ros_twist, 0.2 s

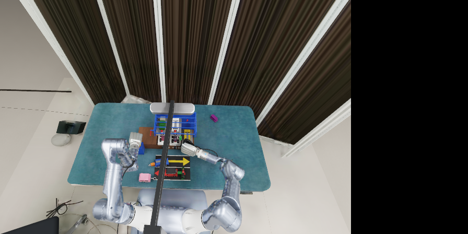R 499 -90 104, 70 2 -71, -2 100 0, 11, tips -18 100 100, -38 112 129, -34 77 77, -48 82 64, -65 80 58. L 456 248 112, 0 0 -100, 100 1 0, 12, tips -6 102 109, 12 111 143, 13 82 72, 32 78 72, 49 80 66. Camera -93 -35 1273, 56 3 -82, 5 -100 0

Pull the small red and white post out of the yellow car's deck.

right_twist: {linear: {x: 0.000, y: -0.001, z: 0.034}, angular: {x: 0.00, y: 0.00, z: 0.00}}
right_gripper: {position: 0.000}
right_thumb: {thumb_x: 0.000, thumb_y: 0.000, thumb_z: 0.000}
right_index: {index_x: 0.000, index_y: 0.000, index_z: 0.000}
right_middle: {middle_x: 0.000, middle_y: 0.000, middle_z: 0.000}
right_ring: {ring_x: 0.000, ring_y: 0.000, ring_z: 0.000}
right_little: {little_x: 0.000, little_y: 0.000, little_z: 0.000}
left_twist: {linear: {x: 0.000, y: 0.000, z: 0.000}, angular: {x: 0.00, y: 0.00, z: 0.00}}
left_gripper: {position: 0.000}
left_thumb: {thumb_x: 0.000, thumb_y: 0.000, thumb_z: 0.000}
left_index: {index_x: 0.000, index_y: 0.000, index_z: 0.000}
left_middle: {middle_x: 0.000, middle_y: 0.000, middle_z: 0.000}
left_ring: {ring_x: 0.000, ring_y: 0.000, ring_z: 0.000}
left_little: {little_x: 0.000, little_y: 0.000, little_z: 0.000}
